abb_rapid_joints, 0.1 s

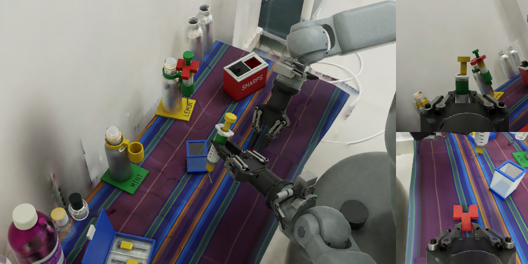R joints -43 40 -12 105 11 -30 -49, 369 -71 27, 11 64 -76, 99 -17 0, 18. L joints 78 -55 9 -116 9 3 -26, 417 39 165, 93 -37 -5, -36 -84 -41, 25. Camera 141 676 1068, 29 -55 -78, -89 -46 0
T_ROB_R: MoveAbsJ [-42.8,39.6,-12.4,105.5,10.9,-29.8,-48.8], vmax, fine, tool0;
T_ROB_R: g_MoveTo 17.5;
T_ROB_L: MoveAbsJ [78.3,-55.5,8.7,-116.1,9.0,3.2,-25.8], vmax, fine, tool0;
T_ROB_L: g_MoveTo 24.9;

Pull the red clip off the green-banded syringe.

T_ROB_R: MoveAbsJ [-42.9,40.0,-12.9,105.1,10.4,-30.2,-48.3], vmax, fine, tool0;
T_ROB_R: g_MoveTo 0.0;
T_ROB_L: g_MoveTo 0.0;
